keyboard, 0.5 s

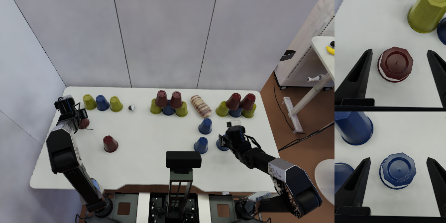R 307 867 434, 2 69 72, 100 0 -2, 72. L -437 866 555, -27 68 68, 93 0 37, 72. Camera 962, 2 83 55, 100 -2 0

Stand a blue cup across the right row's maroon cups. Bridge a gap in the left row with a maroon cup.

R> d1 f1 L> f1
